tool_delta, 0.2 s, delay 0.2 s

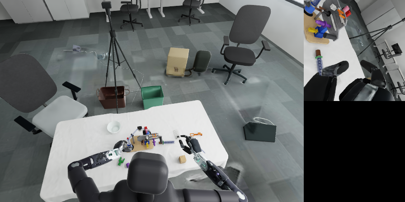R 194 947 440, -64 30 71, 25 -79 56, 24, tips 17 18 127, 21 72 146, 6 38 86, -11 34 83, -29 33 81. L -188 1128 465, 40 86 31, -63 1 78, 40, tips -35 4 128, -35 74 145, -11 34 84, 6 36 82, 22 39 80. Camera 1186, 0 78 63, 100 0 0

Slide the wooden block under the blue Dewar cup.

R500500500500500500506t500500500i500500500 L495499501500500500460t500500500i500500500
